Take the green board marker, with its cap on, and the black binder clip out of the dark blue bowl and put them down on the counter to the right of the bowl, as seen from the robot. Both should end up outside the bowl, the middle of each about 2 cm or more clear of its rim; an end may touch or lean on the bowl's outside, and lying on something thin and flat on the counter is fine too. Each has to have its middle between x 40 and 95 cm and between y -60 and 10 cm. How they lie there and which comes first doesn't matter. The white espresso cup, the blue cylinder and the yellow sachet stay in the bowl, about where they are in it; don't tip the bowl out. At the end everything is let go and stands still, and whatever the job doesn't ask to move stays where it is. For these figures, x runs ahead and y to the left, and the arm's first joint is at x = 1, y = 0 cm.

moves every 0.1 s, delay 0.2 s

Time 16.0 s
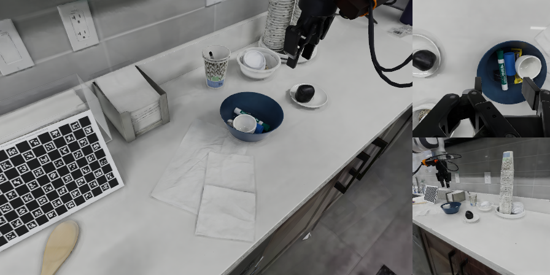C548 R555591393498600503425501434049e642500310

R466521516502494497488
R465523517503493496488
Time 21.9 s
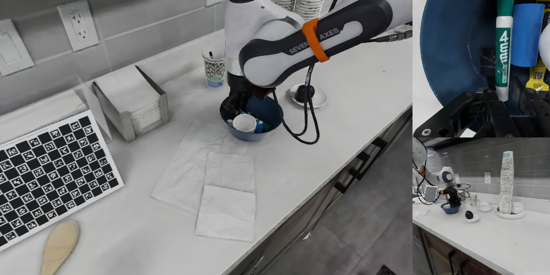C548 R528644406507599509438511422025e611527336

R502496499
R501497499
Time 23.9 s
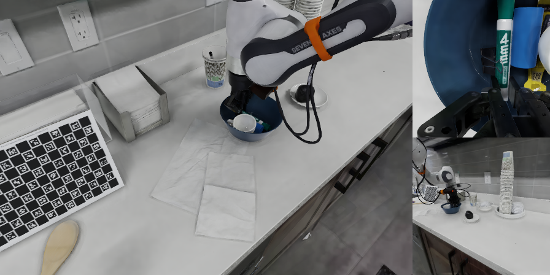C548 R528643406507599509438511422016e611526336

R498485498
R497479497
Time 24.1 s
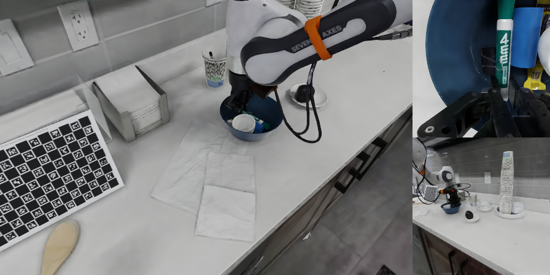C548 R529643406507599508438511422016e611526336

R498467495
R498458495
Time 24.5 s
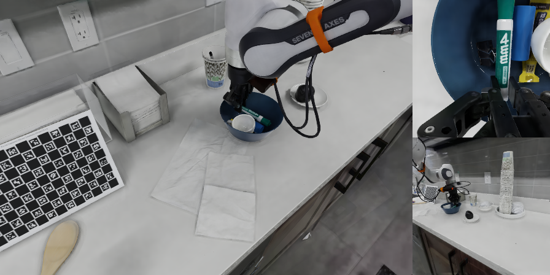C548 R527636406507599508438511423016e613524335

R501464497
R501480497
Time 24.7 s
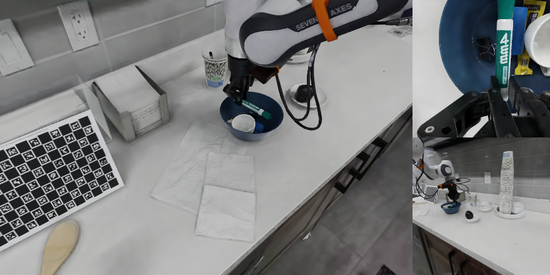C548 R527630405507599508438511423016e614523334

R501494497
R501501497
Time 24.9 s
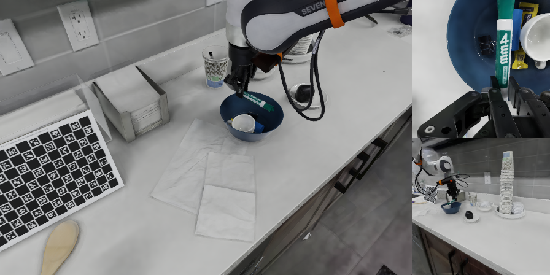C548 R527624405507599508438511423016e615521332

R501503498
R501502498
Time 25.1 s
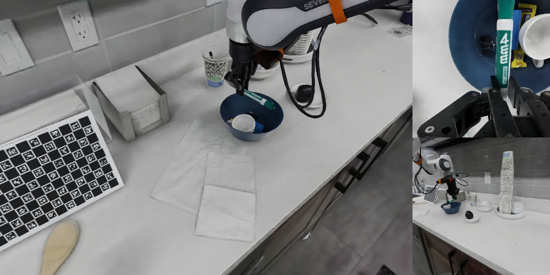C548 R527622405507599508438511423016e615520332

R501502498
R501502498
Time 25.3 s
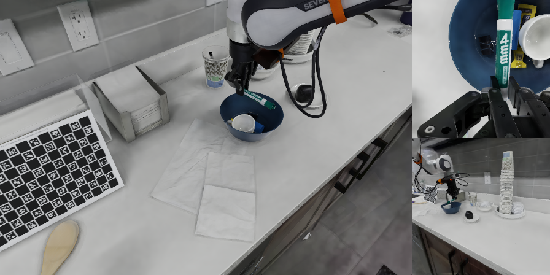C548 R527622405507599508438511422016e615520332

R500502499
hold
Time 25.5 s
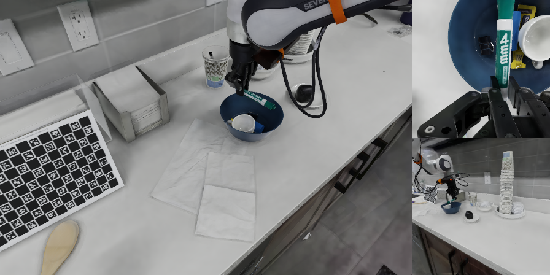C548 R528623405507599508438510422016e615520332

hold
hold
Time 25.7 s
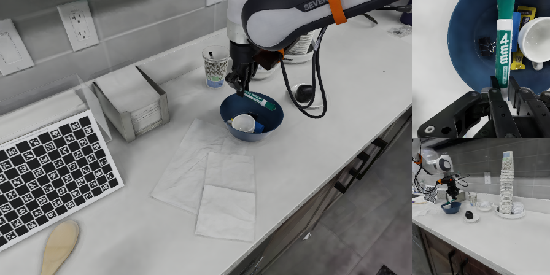C548 R528623405507599508438510422016e615520332

hold
R504500510500502501490
R508500520499504501490
R513500533498507501490
R517499543496509501490
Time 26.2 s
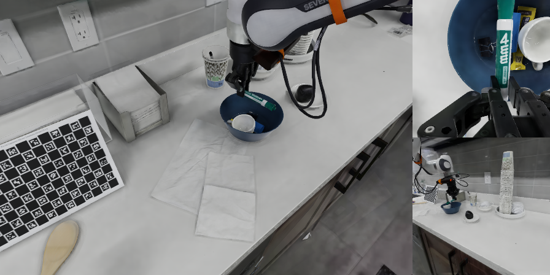C548 R528623405507599507438510422016e616520332

R515500544496509501490
R514502546495510501490
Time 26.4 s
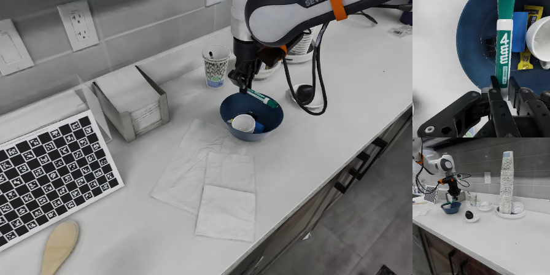C548 R531623409507600506435509424016e616521334

R512504546495511501490
R511505545495511501490
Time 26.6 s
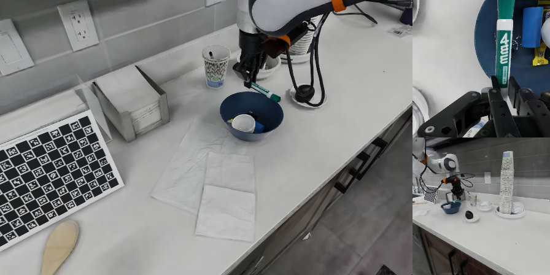C548 R534623415506600504431507428016e617522336

R510513545495511500490
R510520544495510500490
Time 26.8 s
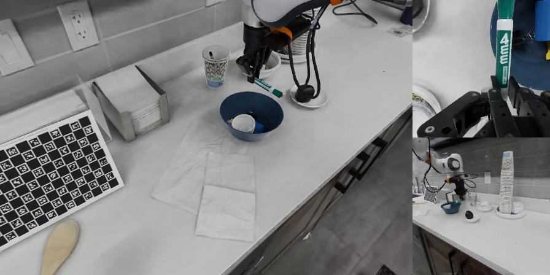C548 R537623421505600501427504431016e617524339

R506521536496508500490
R502530528497505500490
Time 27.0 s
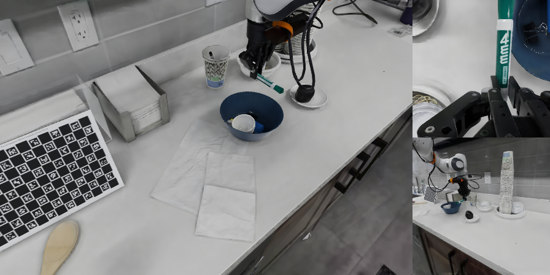C548 R541625428504600498423502437016e617529344

R499533521498503500490
R498533516
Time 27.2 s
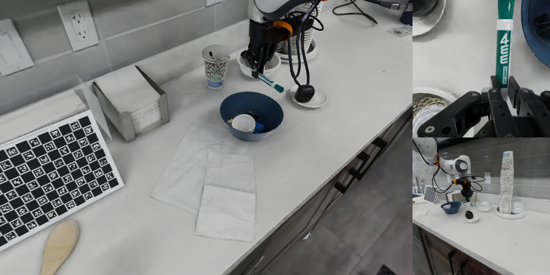C548 R542628432504600496421501439016e616532346

R497531512
R496526511
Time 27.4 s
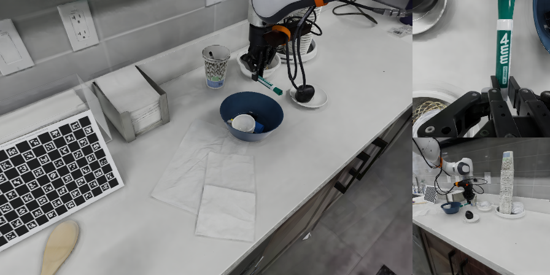C548 R543633433504600494420500440016e616535349

R496521511
R496516510
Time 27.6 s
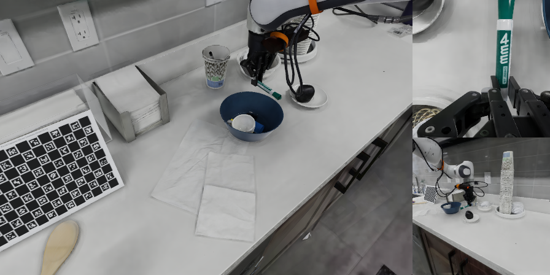C548 R543637434505600493420500440016e615538350

R496512510
R496510510
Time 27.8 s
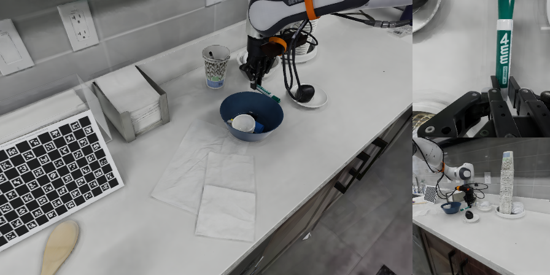C548 R543640434505600493420500440016e614539351

R497510510
R497511510
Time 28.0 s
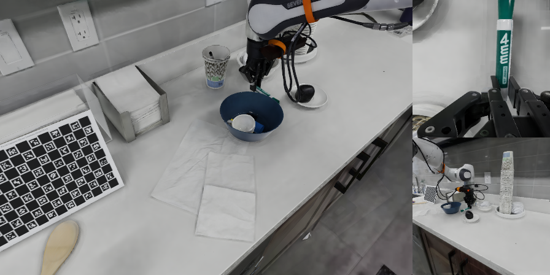C548 R543642434505600493420500440016e614540351

R497511510
R497510509
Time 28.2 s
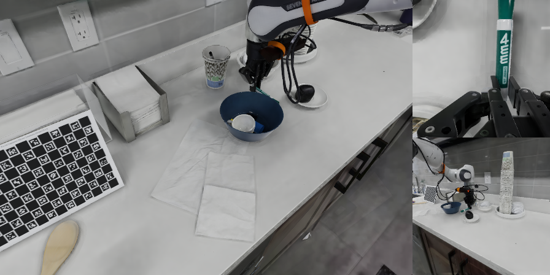C548 R543643434504600493420499440016e614541351

R497508509
R497505509502500500517
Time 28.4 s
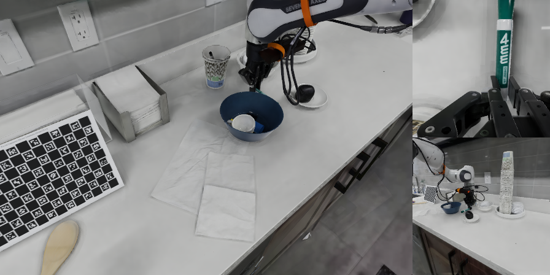C548 R543645434504600493420499440016e614541351

R497503509502500500517
R497502509502500500516
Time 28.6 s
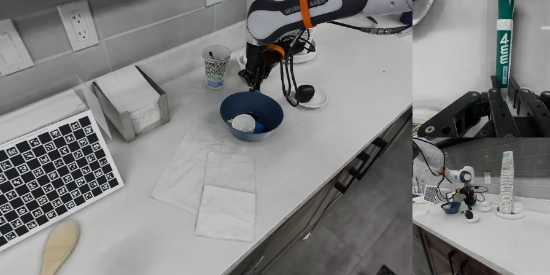C548 R543645434504600493420499440016e614542351

R497502509502500500508
R497503509
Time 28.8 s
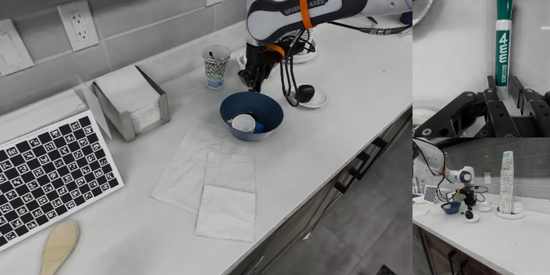C548 R543645434504600493420499440033e614542352

R498503508
R498503506
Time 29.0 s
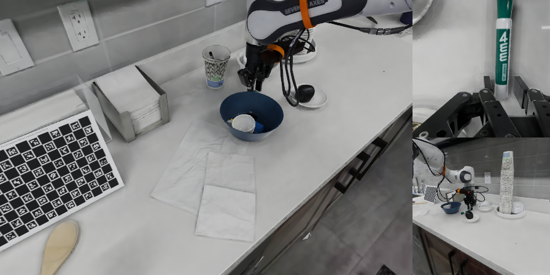C548 R542645435504600493420499440033e614542352

R499502504
hold
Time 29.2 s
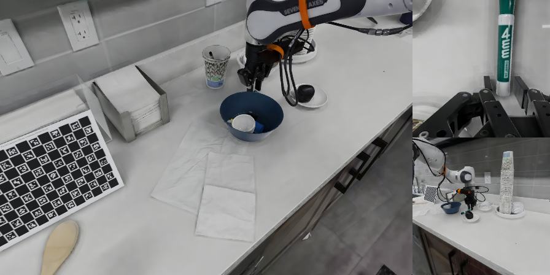C548 R542646436504600494420500440032e613543352

hold
hold
